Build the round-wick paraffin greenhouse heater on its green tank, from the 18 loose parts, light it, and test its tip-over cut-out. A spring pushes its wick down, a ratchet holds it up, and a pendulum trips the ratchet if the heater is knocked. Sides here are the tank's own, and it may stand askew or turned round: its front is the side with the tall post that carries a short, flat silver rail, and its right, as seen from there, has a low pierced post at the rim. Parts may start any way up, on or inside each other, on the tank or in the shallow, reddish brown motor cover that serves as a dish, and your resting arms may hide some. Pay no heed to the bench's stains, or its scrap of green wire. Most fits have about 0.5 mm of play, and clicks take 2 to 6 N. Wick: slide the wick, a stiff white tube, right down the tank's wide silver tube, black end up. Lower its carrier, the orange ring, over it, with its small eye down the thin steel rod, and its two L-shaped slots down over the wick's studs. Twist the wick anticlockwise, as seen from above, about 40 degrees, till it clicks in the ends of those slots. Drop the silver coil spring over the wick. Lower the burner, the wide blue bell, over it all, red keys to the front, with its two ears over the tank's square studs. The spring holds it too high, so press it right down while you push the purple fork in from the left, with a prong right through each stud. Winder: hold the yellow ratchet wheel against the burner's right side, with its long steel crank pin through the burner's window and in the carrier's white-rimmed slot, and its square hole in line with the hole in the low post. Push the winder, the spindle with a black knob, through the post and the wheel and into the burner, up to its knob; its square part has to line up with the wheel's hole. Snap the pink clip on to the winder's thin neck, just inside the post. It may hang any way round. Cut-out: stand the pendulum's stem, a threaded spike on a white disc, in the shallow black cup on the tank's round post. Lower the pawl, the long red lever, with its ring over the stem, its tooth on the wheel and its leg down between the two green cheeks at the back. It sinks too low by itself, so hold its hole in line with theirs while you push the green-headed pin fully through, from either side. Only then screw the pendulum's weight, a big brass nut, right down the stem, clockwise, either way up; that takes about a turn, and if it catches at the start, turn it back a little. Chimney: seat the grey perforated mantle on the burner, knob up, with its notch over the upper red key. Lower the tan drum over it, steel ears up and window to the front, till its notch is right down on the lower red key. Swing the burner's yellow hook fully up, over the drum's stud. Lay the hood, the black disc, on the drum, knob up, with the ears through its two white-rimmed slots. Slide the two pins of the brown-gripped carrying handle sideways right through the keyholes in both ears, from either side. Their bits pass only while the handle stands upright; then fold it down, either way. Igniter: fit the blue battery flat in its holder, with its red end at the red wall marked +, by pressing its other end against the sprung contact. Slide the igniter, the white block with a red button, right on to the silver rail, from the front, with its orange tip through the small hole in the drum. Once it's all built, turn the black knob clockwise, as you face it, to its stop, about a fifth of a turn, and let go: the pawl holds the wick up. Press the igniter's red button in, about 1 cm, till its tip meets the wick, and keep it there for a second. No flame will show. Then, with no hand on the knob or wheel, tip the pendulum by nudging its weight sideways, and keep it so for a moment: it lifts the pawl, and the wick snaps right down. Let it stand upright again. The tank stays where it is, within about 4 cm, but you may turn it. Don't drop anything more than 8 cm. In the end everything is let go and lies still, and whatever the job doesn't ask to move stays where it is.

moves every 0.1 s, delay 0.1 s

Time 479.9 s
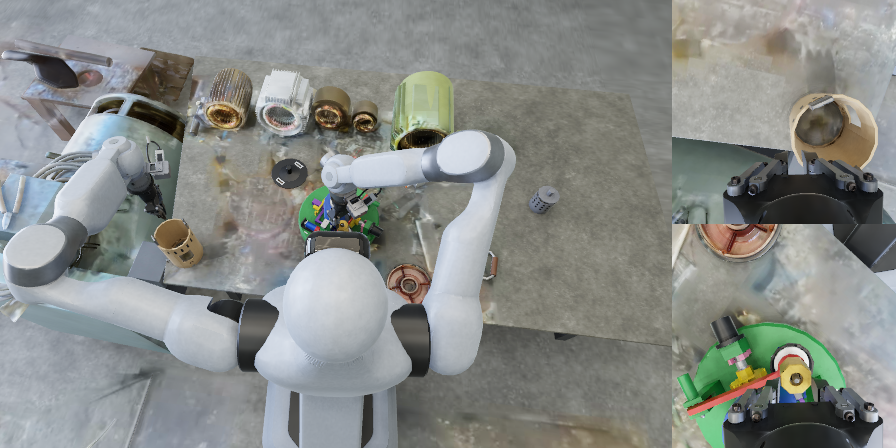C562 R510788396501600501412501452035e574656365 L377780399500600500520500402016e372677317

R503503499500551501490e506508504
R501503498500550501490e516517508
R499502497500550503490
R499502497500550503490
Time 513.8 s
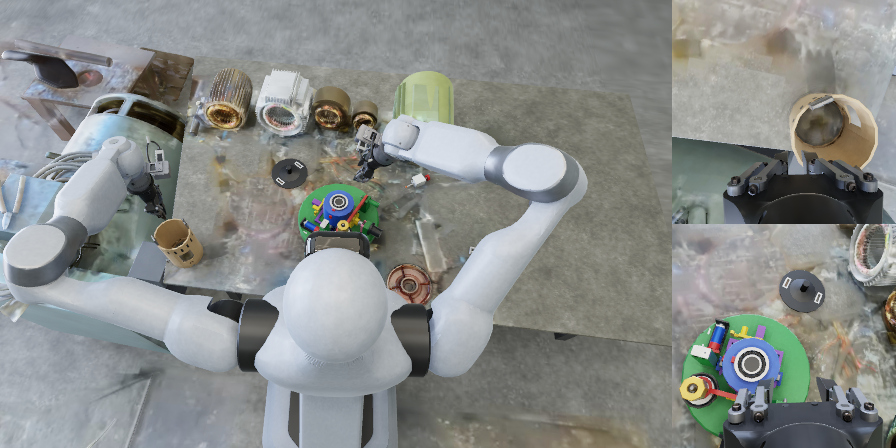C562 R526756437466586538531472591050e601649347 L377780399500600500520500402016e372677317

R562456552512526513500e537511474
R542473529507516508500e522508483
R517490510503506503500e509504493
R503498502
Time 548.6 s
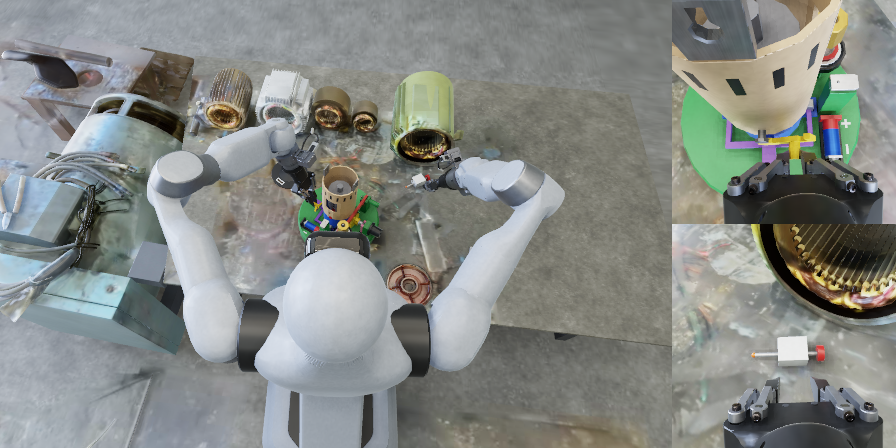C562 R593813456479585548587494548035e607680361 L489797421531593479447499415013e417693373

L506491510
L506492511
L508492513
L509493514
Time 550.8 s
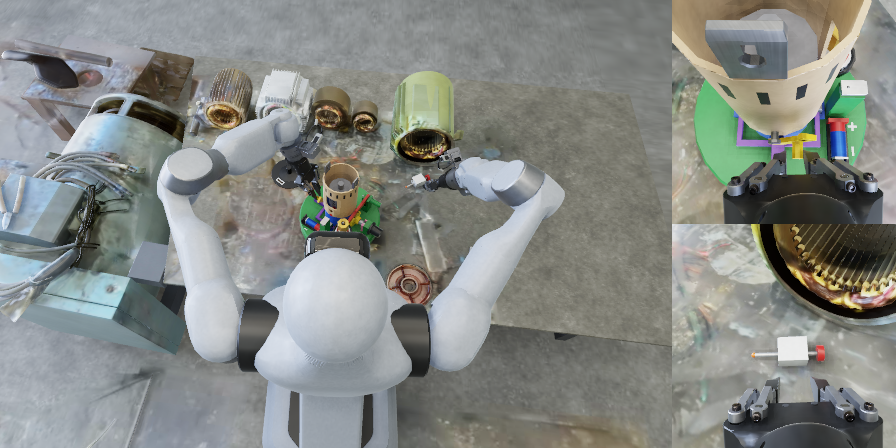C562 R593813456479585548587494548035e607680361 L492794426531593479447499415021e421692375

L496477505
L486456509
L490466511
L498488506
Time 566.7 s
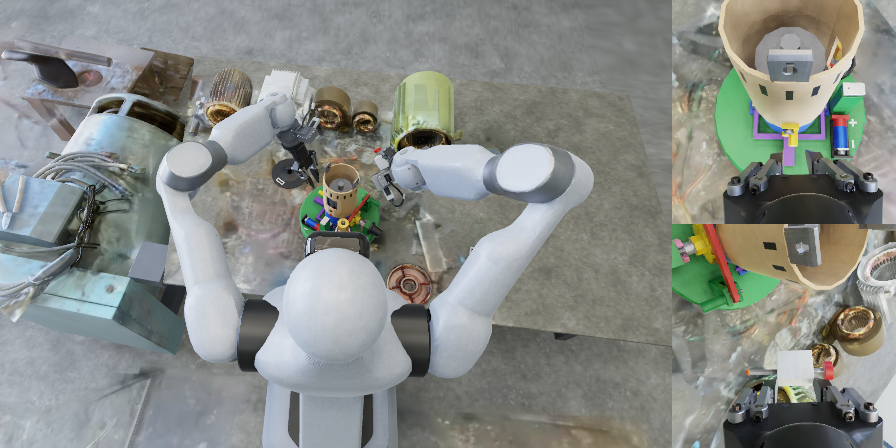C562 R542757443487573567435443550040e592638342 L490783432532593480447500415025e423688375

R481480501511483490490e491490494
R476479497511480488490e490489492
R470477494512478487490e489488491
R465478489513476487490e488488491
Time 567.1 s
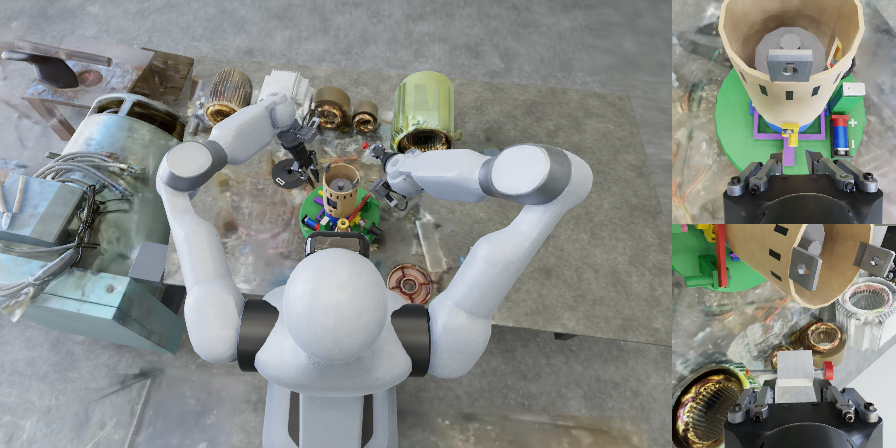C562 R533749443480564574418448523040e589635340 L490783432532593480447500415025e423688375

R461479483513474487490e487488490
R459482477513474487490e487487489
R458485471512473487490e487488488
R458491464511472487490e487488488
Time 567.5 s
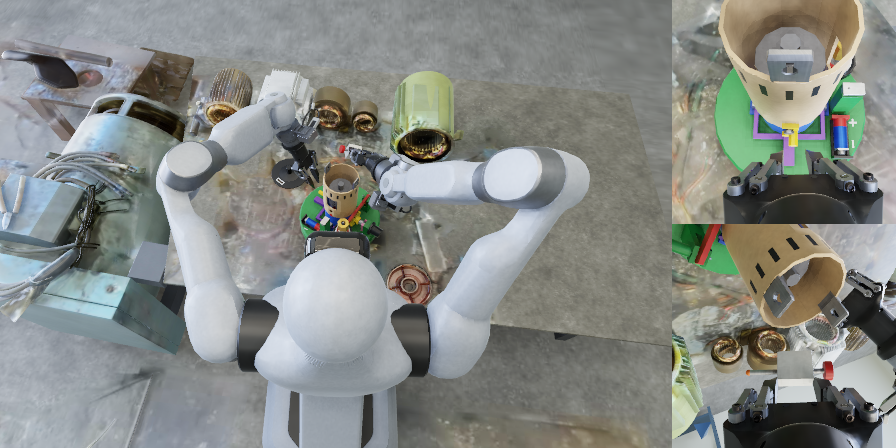C562 R513739432460554574409469473040e583629335 L490783432532593480447500415025e423688375

R461494460510473488490e487489487
R465499456508474488490e487489487
R469502455508475488490e488490487
R474505455506477490490e489492489
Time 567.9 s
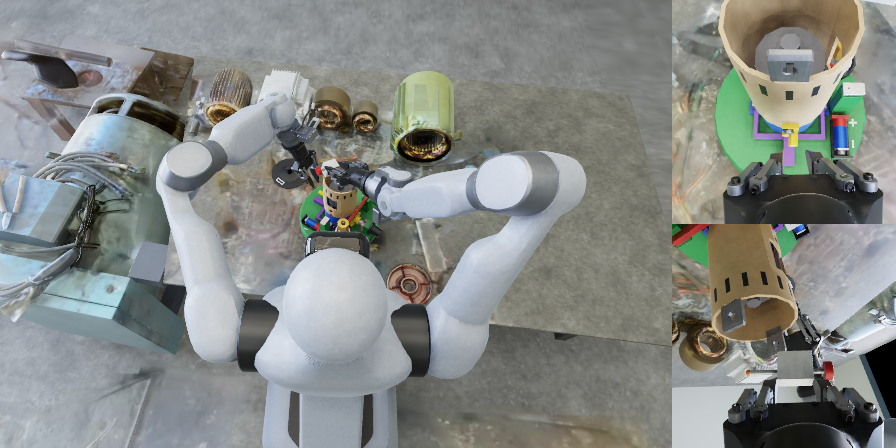C562 R499738416444553563421489439040e578625330 L490783432532593480447500415025e423688375

R480507456504479491490e491493490
R486508462504482492490e492494491
R490508468503486494490e493495493
R494506476502490495490e495497495
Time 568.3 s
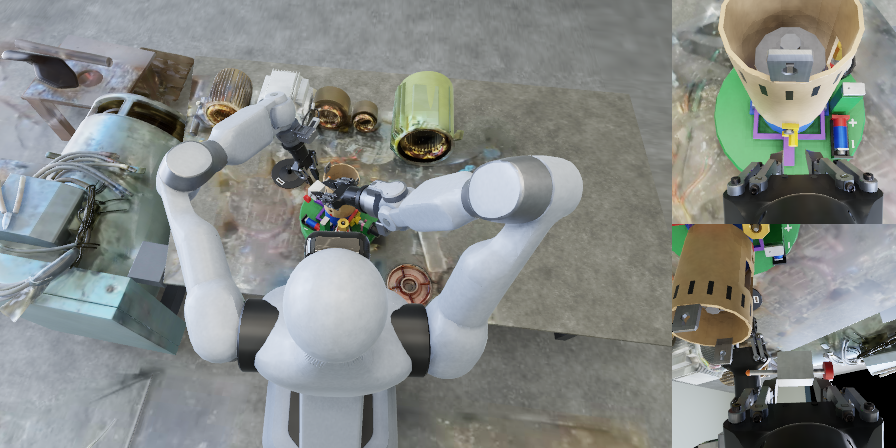C562 R491742397433558547444504417040e574622326 L490783432532593480447500415025e423688375

R498504486501494497490e497498496
R500502495e499499499
hold
hold
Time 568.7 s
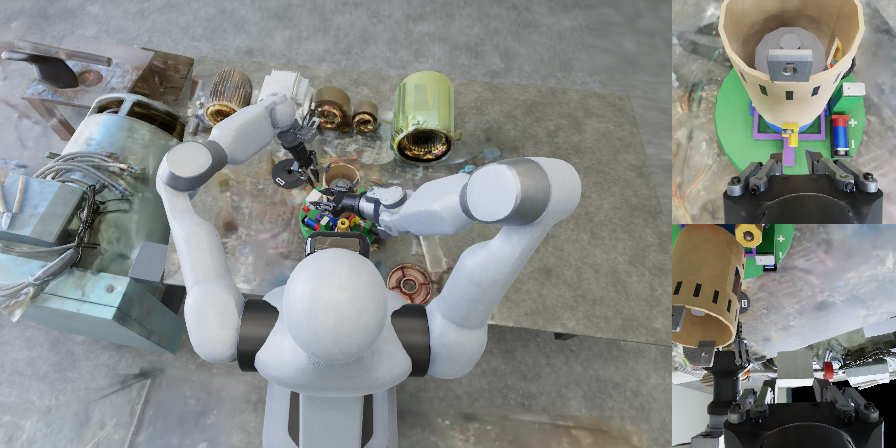C562 R490743393432559544449506414040e574622326 L490783432532593480447500415025e423688375

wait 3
R499504499e502502504
R498513498499499499490e508509516
R496526497497498499490e515519531
R495537498496497499490e521530543
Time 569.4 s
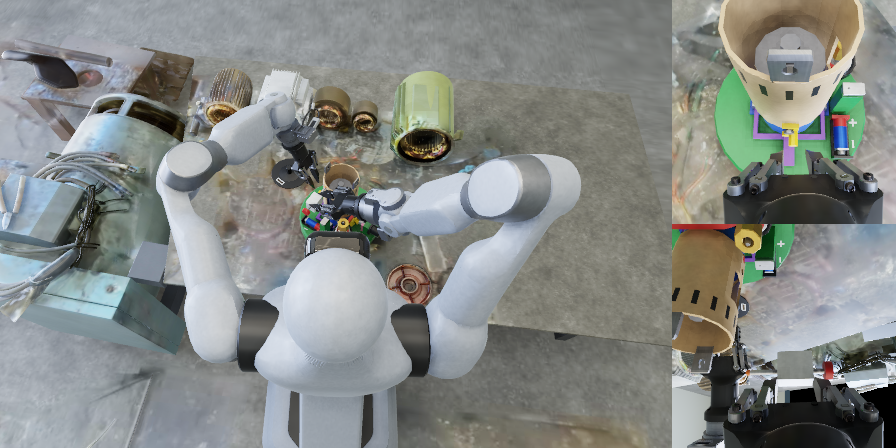C562 R490748393433561542451506413040e577627333 L490783432532593480447500415025e423688375

R494544498497497500490e526541550
R495547498e530551551
R496549498e531559548
R497548499e531564541
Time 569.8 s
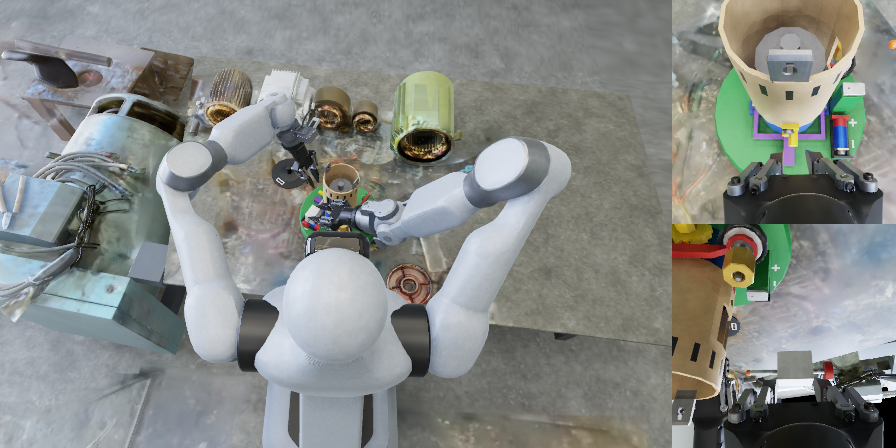C562 R488765392432562539454505412040e587642349 L490783432532593480447500415025e423688375

R500545502500502502490e529565532
R503540503501503502490e526561524
R505535502501504502490e522553515
R505526502501504502490e516541509
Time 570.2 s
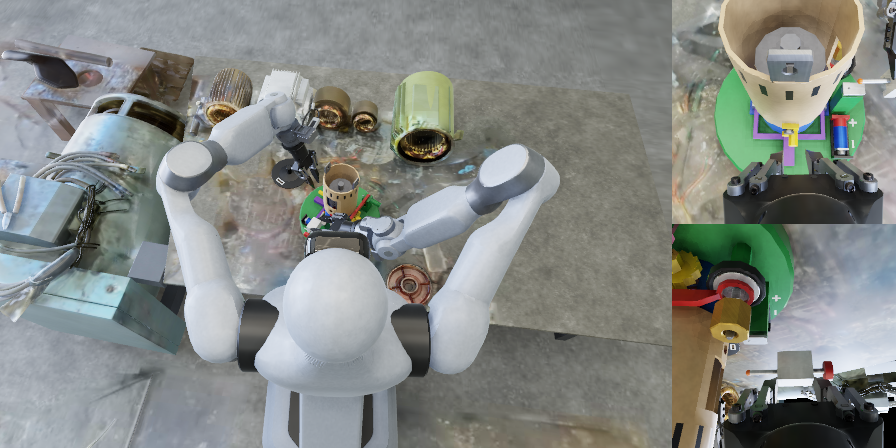C562 R489782393432560542452506413040e598666361 L490783432532593480447500415025e423688375

R504516501e510525504
R501506501e504510501
hold
hold
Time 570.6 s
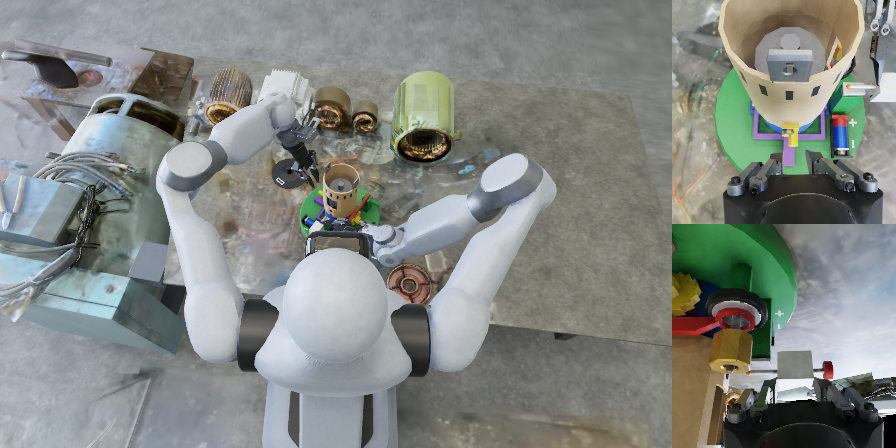C562 R490788393432559544449506414040e602676363 L490783432532593480447500415025e423688375

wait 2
R502499502
R503499503499501500490
R503498504
R503497504499500500490
R502498503
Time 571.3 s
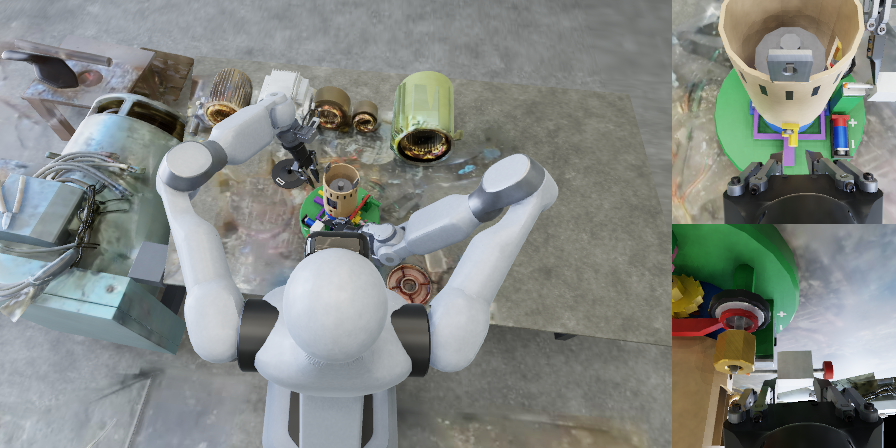C562 R491787394432560543449504414040e603675362 L490783432532593480447500415025e423688375

R501499502
hold
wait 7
R501499502
R502499503
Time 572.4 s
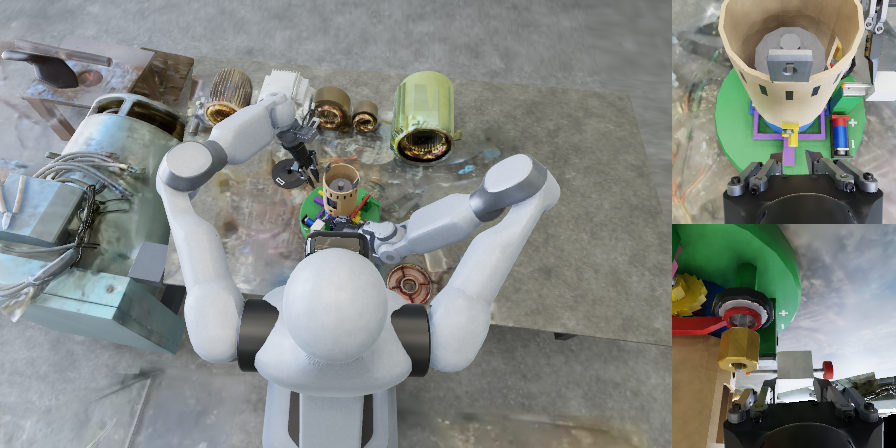C562 R491787394432560543449504414040e603675362 L490783432532593480447500415025e423688375

R504500505
R504501505
R503501505
R503500504
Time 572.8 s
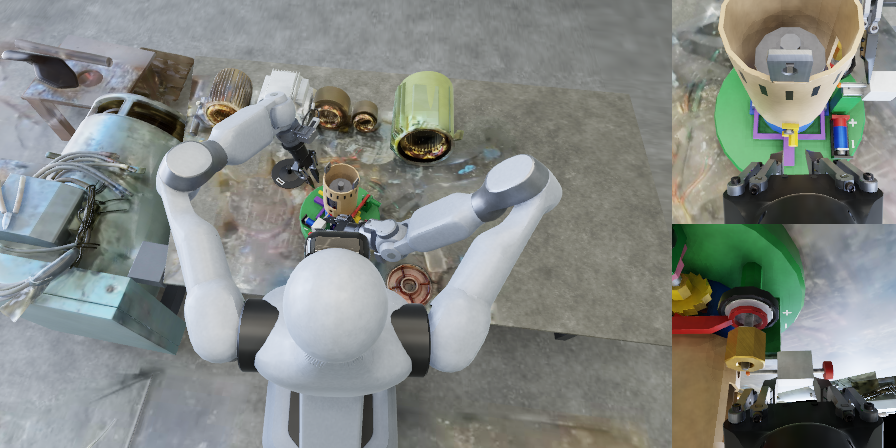C562 R492787396432560543449504414040e604675361 L490783432532593480447500415025e423688375

R504500505
R504500506
R503500505
R503500505
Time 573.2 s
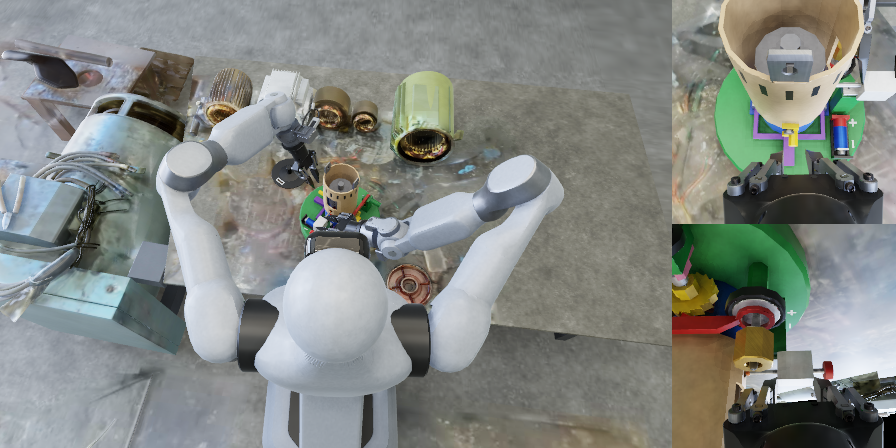C562 R493787397432560543449504414040e604674361 L490783432532593480447500415025e423688375

R503500505
R504500506
R504500506
R504500506
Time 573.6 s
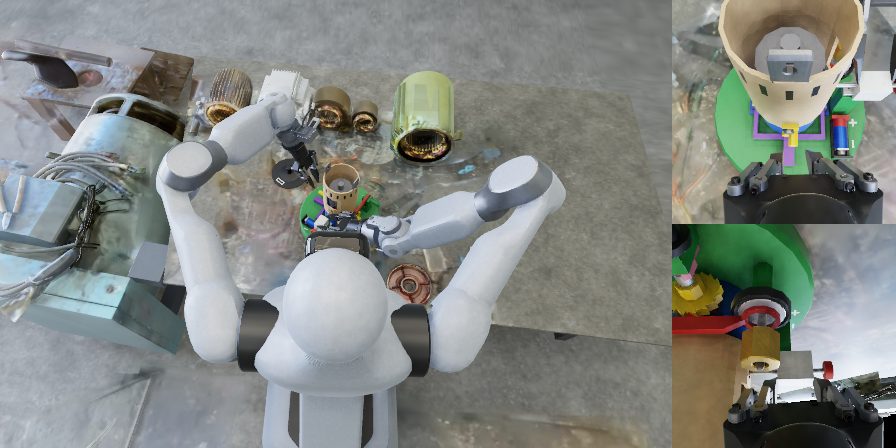C562 R494787399432560543449504414040e605674360 L490783432532593480447500415025e423688375

R504500505
R503500505
R503500504
R503500504
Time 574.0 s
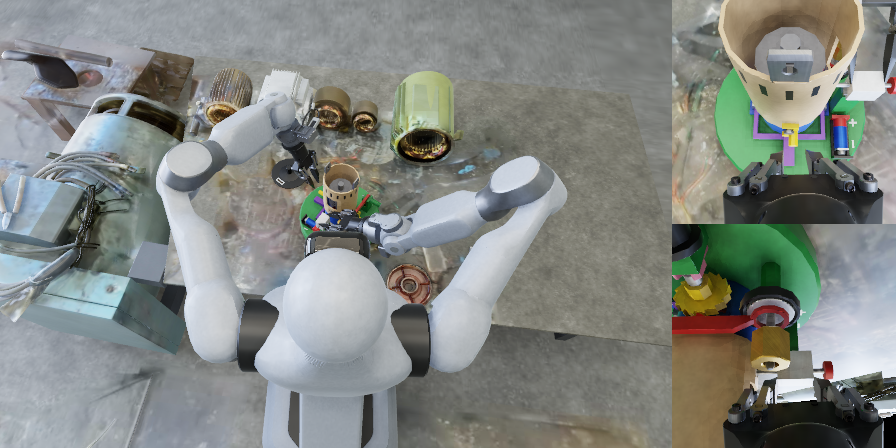C562 R495787400432560543449504414040e606674360 L490783432532593480447500415025e423688375

R504500506
R504500506
R504500507
R504500506501501500490
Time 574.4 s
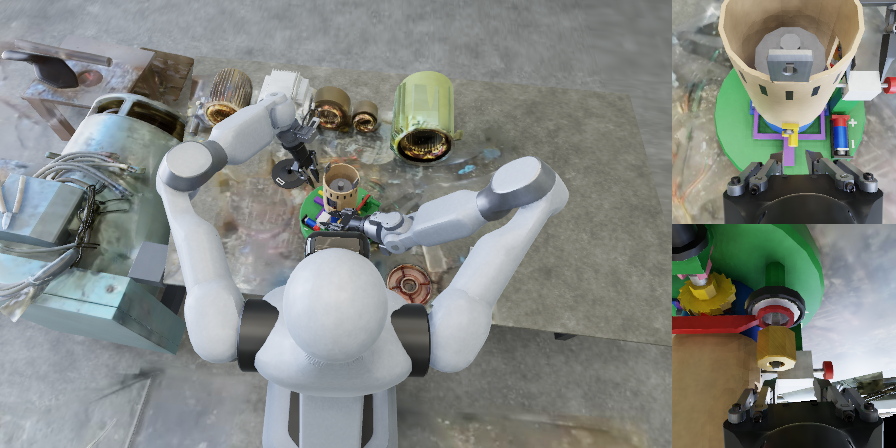C562 R496787401432560543449504414040e606674359 L490783432532593480447500415025e423688375

R505500507501502499490
R504500506
R505500507
R506500509501502499490
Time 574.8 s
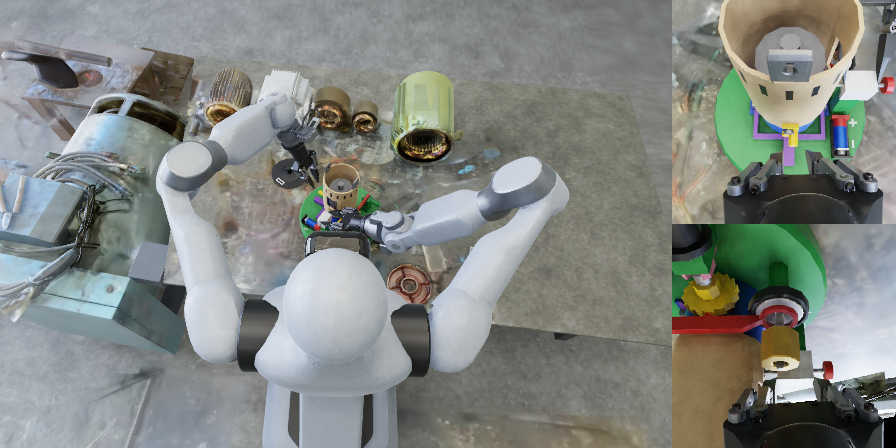C562 R496787402432560543449504414040e606674359 L490783432532593480447500415025e423688375

R506500510502503499490
R507500512502503499490
R500500500500500500490
hold
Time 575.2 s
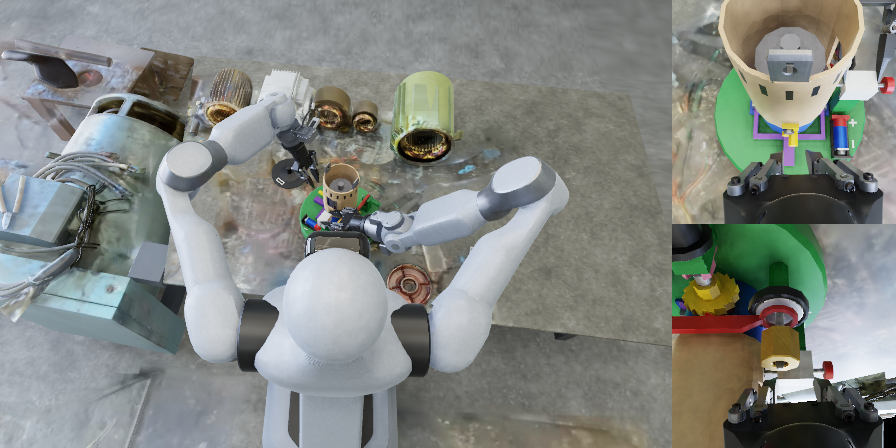C562 R496787402433560543449504414040e606674359 L490783432532593480447500415025e423688375

hold
hold
R501500501500500500514
R501500501500500500507
R501500501500500500505
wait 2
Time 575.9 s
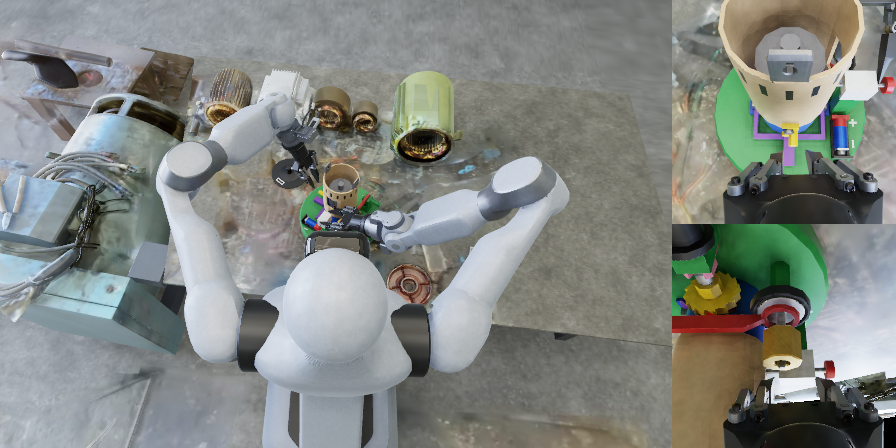C562 R497787402432560543449504414047e607673358 L490783432532593480447500415025e423688375

hold
R513490491
R526479483
R530474479
R529474478
R516485486
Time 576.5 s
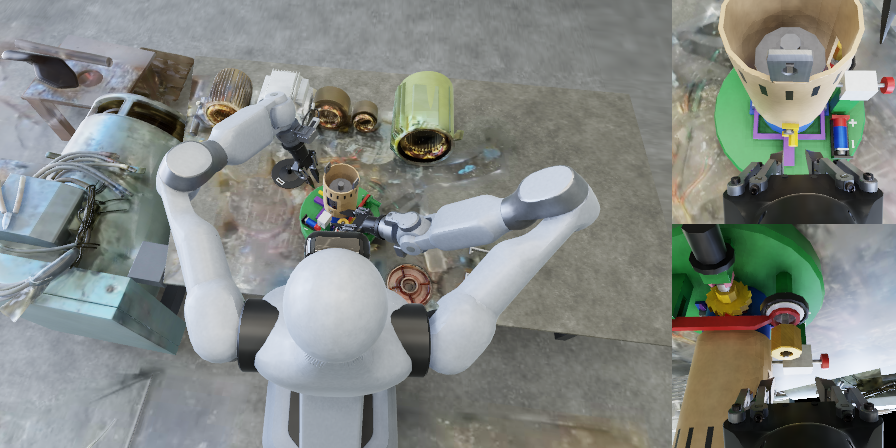C562 R507779396433560543449504414047e615667348 L490783432532593480447500415025e423688375

R504495495
R500500498
hold
hold
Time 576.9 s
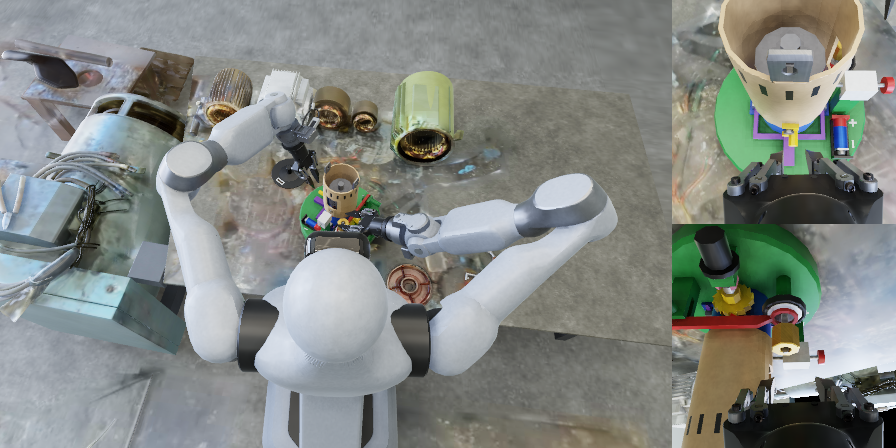C562 R510776394433560543449504414047e619665342 L490783432532593480447500415025e423688375

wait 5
L498502501501500500500e499500500
L492508506504501503500e499500500
L483515513507503506500e499500500
L477520518510504509500e500501500
L471524523513506511500e500501500
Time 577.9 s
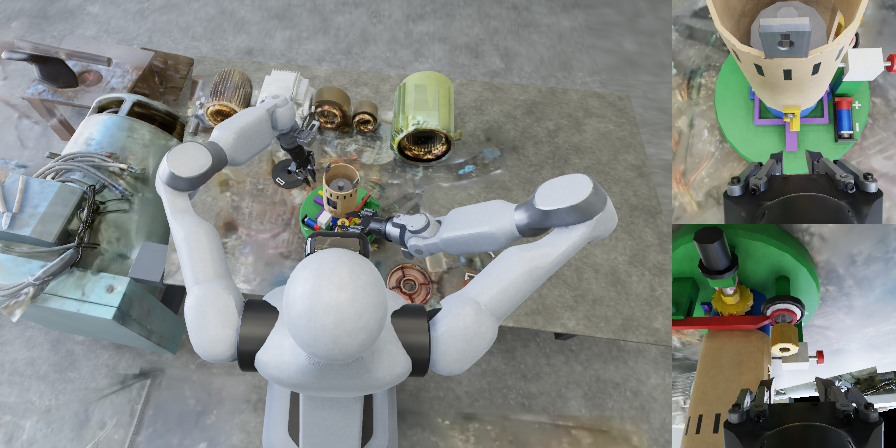C562 R510776394433560543449504414047e619665342 L485787436525596487445503417025e423688375

L469526525514509512500e501501500
L467525528515511513500e501501501
L468522530516514513500e501502501
L471519530516516513500e500501500
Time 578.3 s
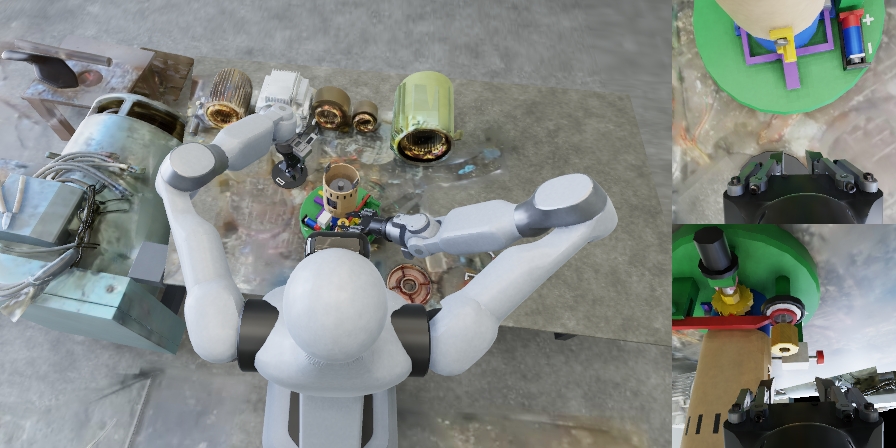C562 R510776394433560543449504414047e619665342 L470798450505599511429511430025e423688375

L475516528516518513500e500501500
L482513525515520512500e500501500
L488511521512521511500e501501500
L492510518510521510500e501502501
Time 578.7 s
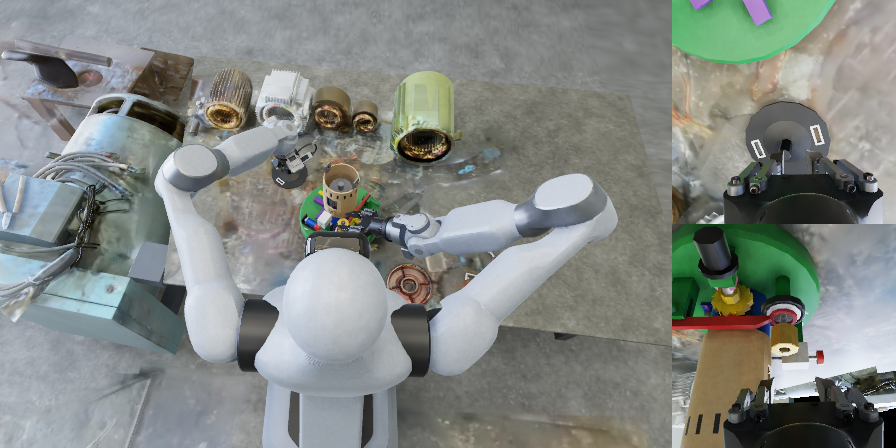C562 R510776394433560543449504414047e619665342 L462803462495595532413511453025e423689375

L497509514509520509500e501502501
L501509508507519508500e501501500
L504509503505517507500e501501500
L504509501503514505500e500501500
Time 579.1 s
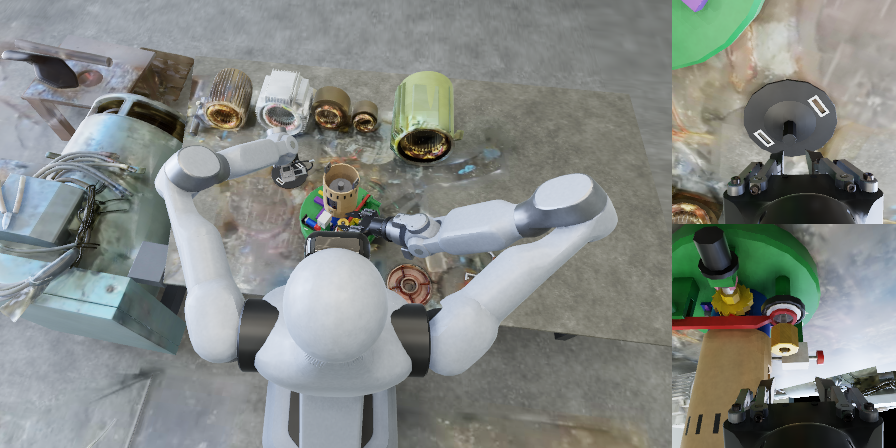C562 R510776394433560543449504414047e619665342 L461806469495588547401503484025e424689376

L503507499502511503500e500501500
L501504499501506502500e500500500
L500502499e500500500
hold
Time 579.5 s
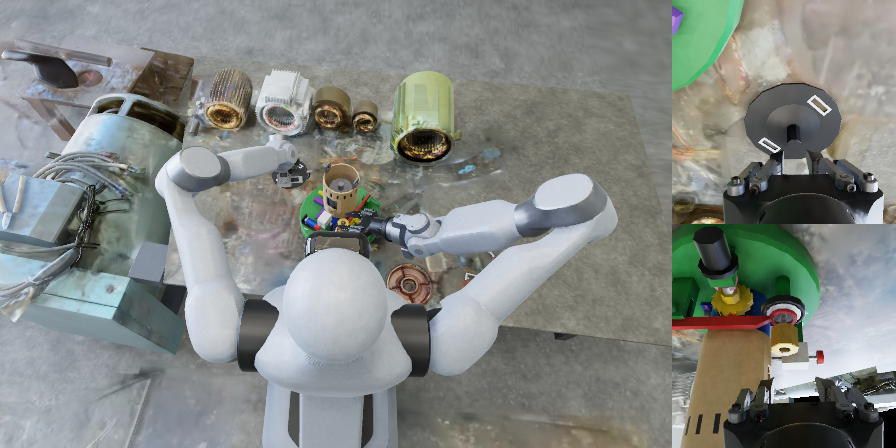C562 R510776394433560543449504414047e619665342 L462807469497587549400500494025e424689376

hold
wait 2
L499503500500500500512
L499506501500500500512
L499508500500500500508
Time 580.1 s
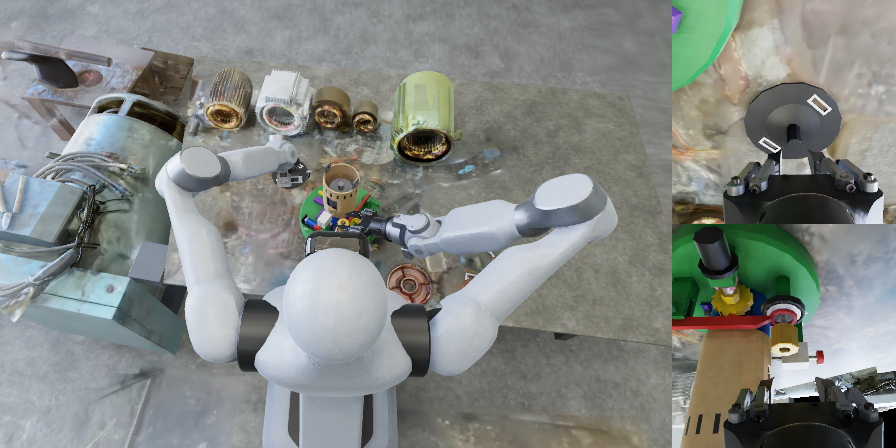C562 R510776394433560543449504414047e619665342 L462808469497587549400500495036e424690376

L500508501
L500508501
L499508501
L499508501500500500500
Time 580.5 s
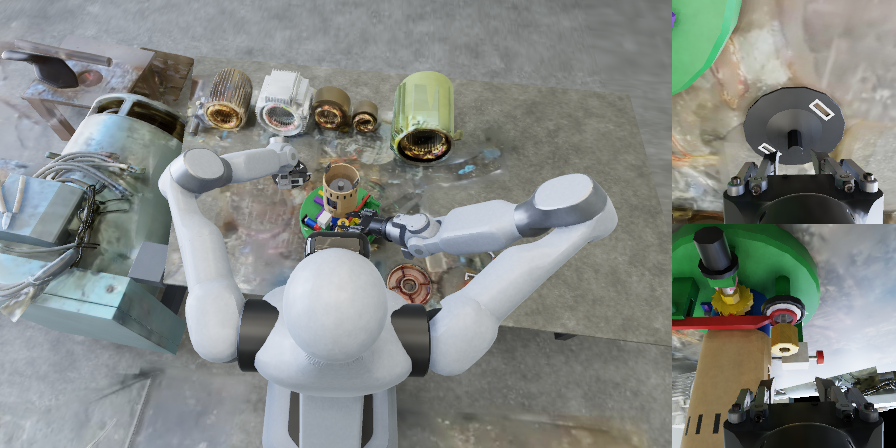C562 R510776394433560543449504414047e619665342 L462812469497587549400500495037e425692376

L499507501
L499506502
L499506503
L499507504
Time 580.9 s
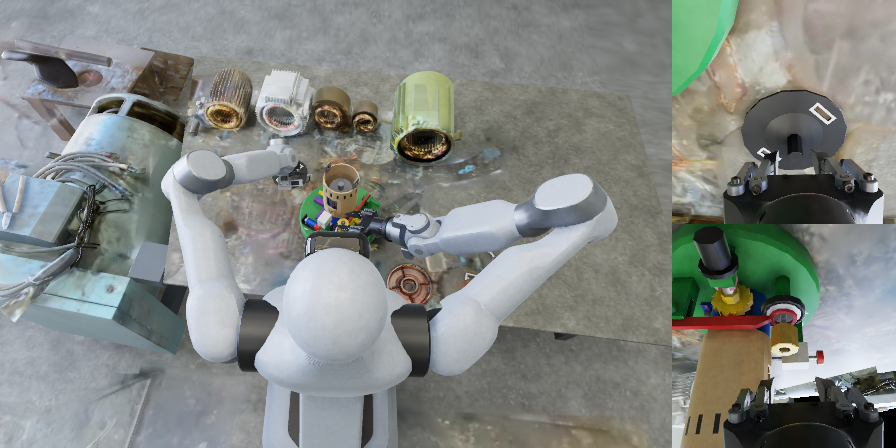C562 R510776394433560543449504414047e619665342 L462814470497587549400500495037e426694377

L499507504
L498507503
L499507503
L499507503
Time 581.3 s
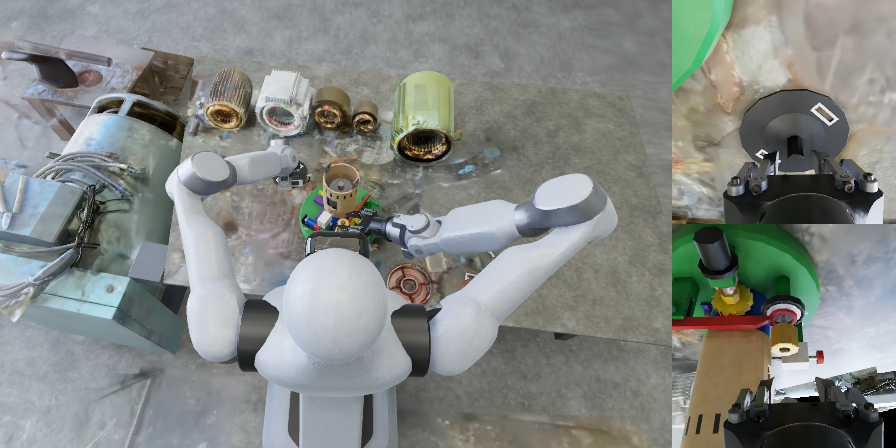C562 R510776394433560543449504414047e619665342 L462816472497587549400500495037e427696377

L499507504
L499507504
L499505502
L499503501499500500463
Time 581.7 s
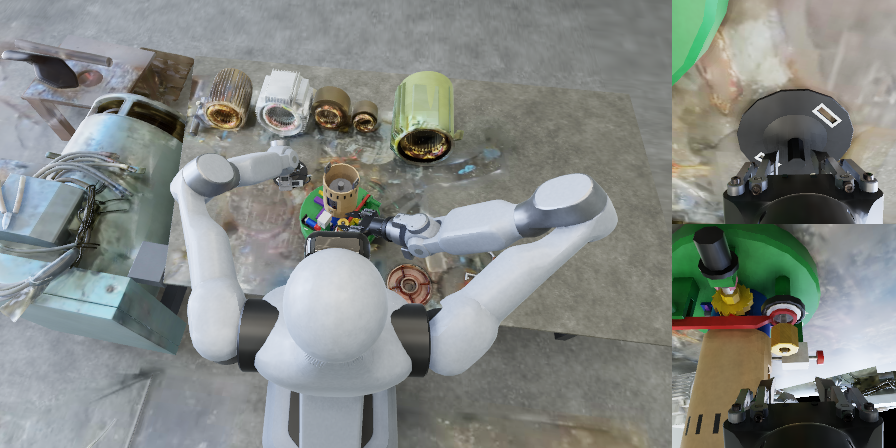C562 R510776394433560543449504414047e619665342 L462819473497587549400500495037e429698378

L499501500499500500462
L499500500500500500476
L500500500500500499483
L500500500500500499483
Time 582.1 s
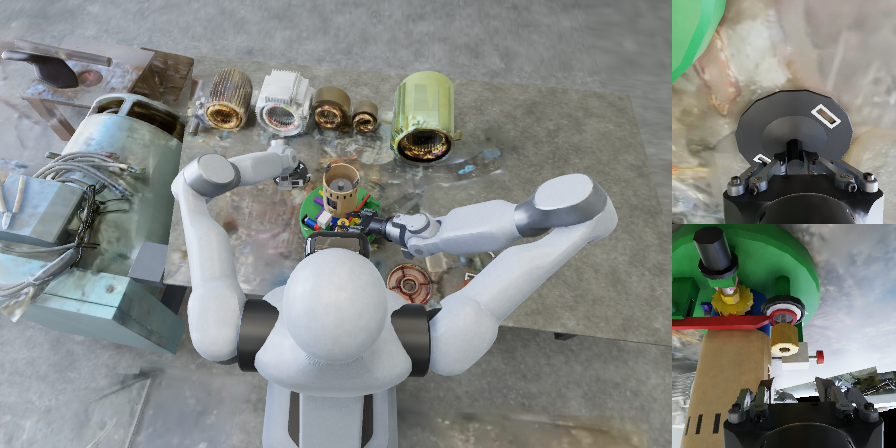C562 R510776394433560543449504414047e619665342 L462819473497587549400500495018e429699378

L500500500500500500483
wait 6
L499483500
L499465500
L500470504
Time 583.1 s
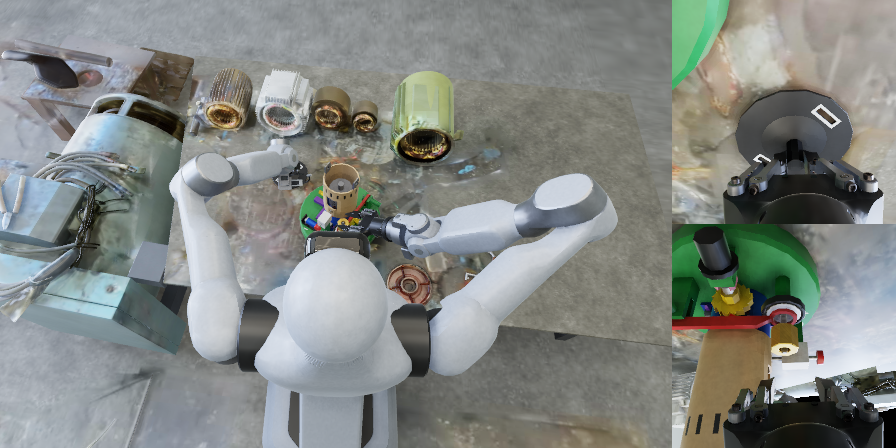C562 R510776394433560543449504414047e619665342 L462814472497588548400499495018e428696378

L501488503
L501501498
hold
hold
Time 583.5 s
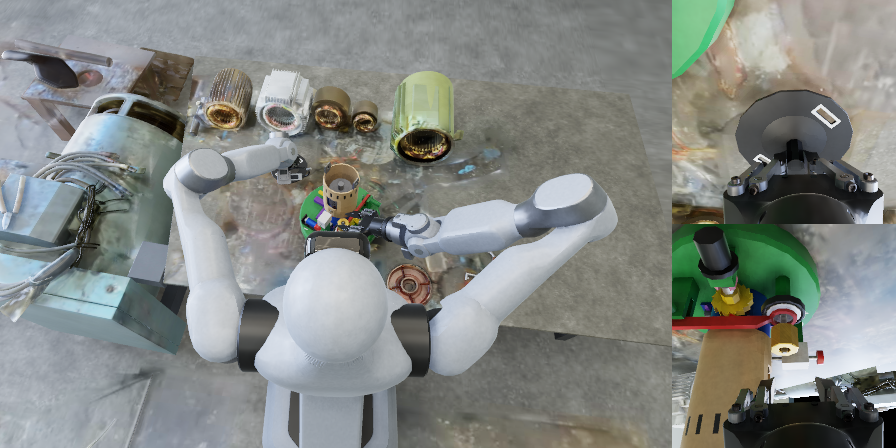C562 R510776394433560543449504414047e619665342 L462810473498587549400500495018e426691377

L504493503501502499490e498496499
L518474509504508498490e498485498
L536446516507517496490e497470495
L552421516508524495490e496457491
L557405507509528496490e495448486
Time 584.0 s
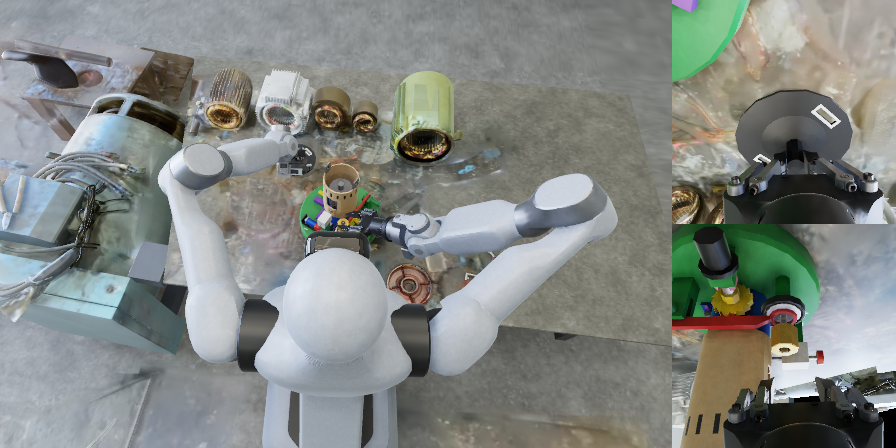C562 R510776394433560543449504414047e619665342 L475793477514584553402504519018e425682374

L560398492509532498490e495443480
L555399474507533500490e494441475
L545407460505531503490e494443470
L533418452504528505490e494448467
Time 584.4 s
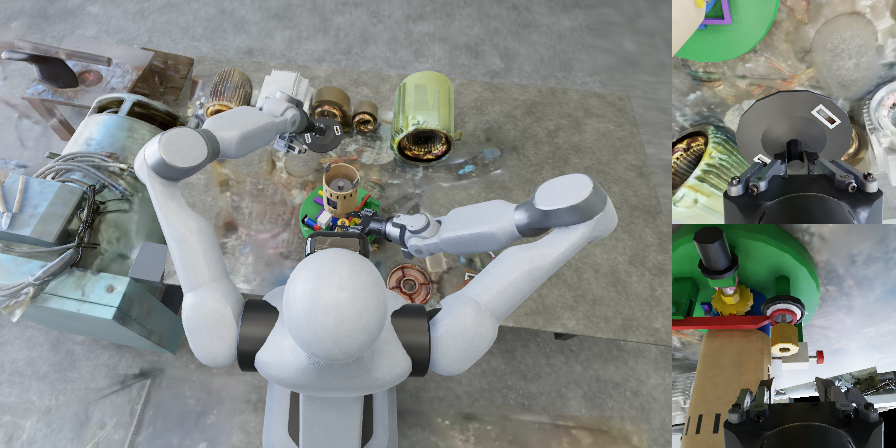C562 R510776394433560543449504414047e619665342 L498753469539579548422501562018e423661366

L522432448502525507490e494455467
L511448452501520507490e495464469
L505462463501513506490e496473475
L500479477501507504490e497484484
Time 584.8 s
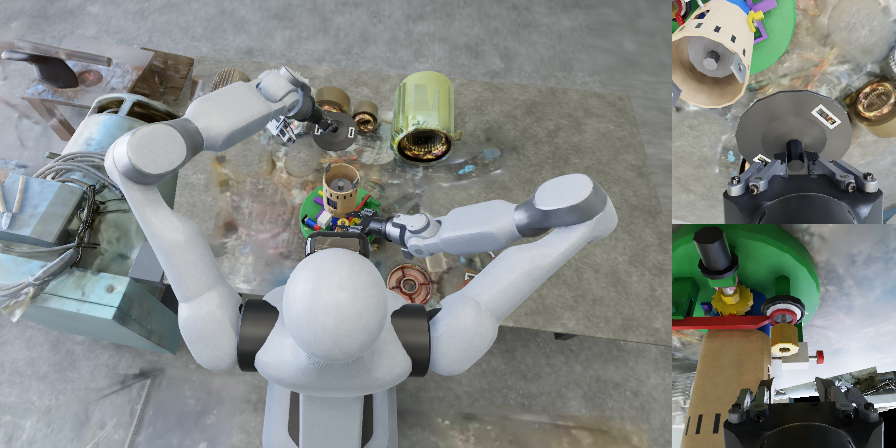C562 R510776394433560543449504414047e619665342 L504733452544582537442494581018e422646355

L501491490500503501490e498494493
L500498498
hold
hold
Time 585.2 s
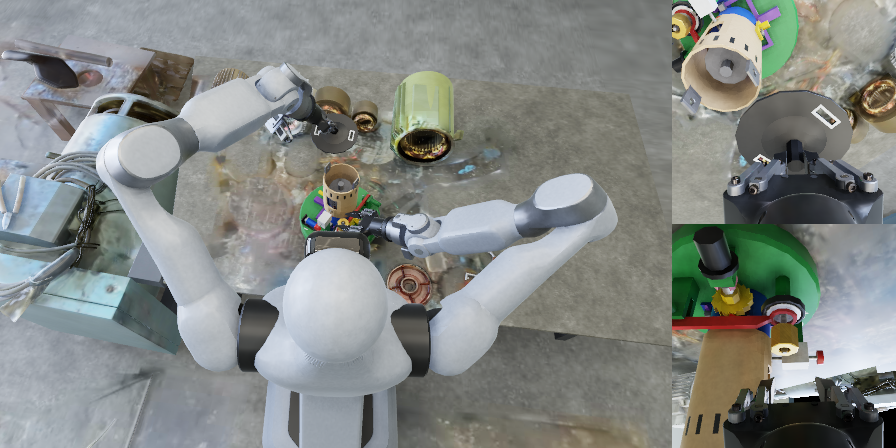C562 R510776394433560543449504414047e619665342 L504729448543583536446493584018e421643352

hold
L503502494500504500490e498502501
L510512478498512501490e496505503
L516524459495520501490e494510506
L516530447493524502490e493512507
L509528449494522503490e492512506
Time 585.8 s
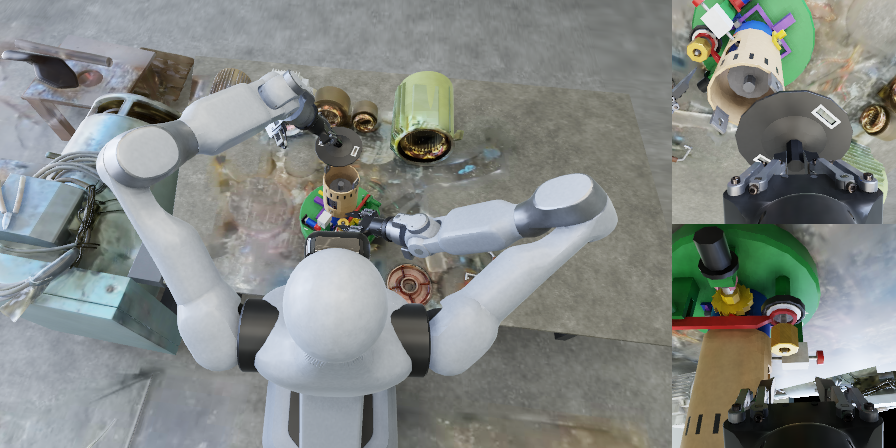C562 R510776394433560543449504414047e619665342 L509735437548585522465495594018e419645353

L505517464496515502490e494508504
L502507484498506500490e497503501
L501500497
hold
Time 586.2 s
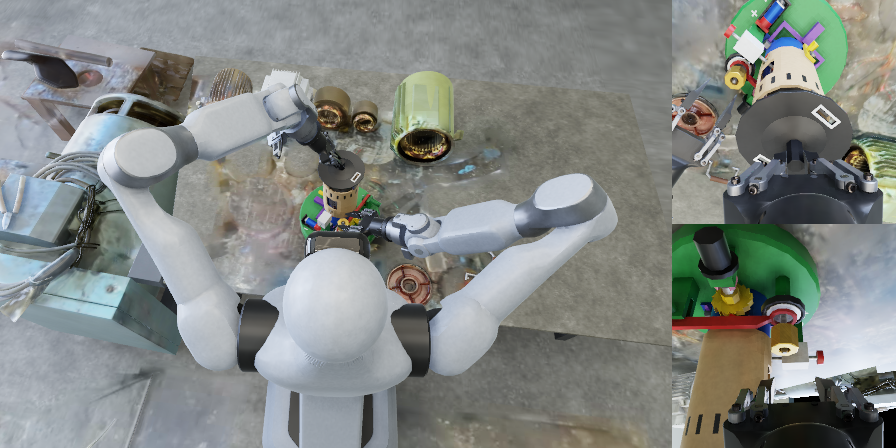C562 R510776394433560543449504414047e619665342 L511742426548587510482499598018e418648355

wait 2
L501502499
L502505498
L502506498
L501504498
L501502499e504497499
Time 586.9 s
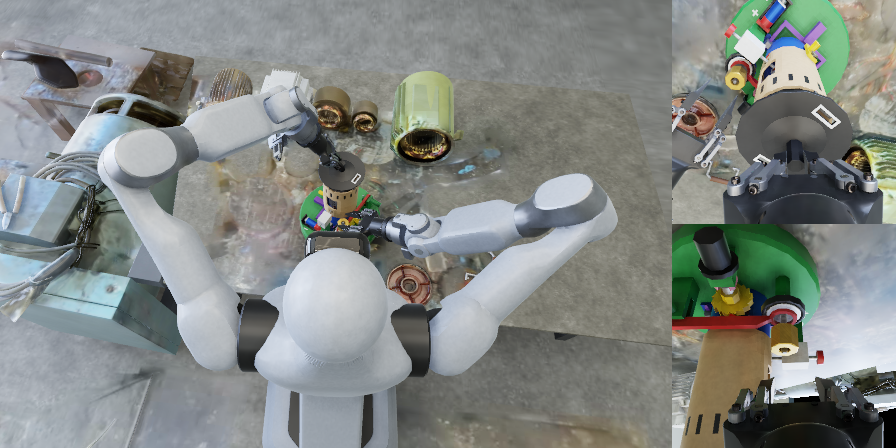C562 R510776394433560543449504414047e619665342 L511743426549587510482499598018e418648355

Le504496499
hold
hold
hold
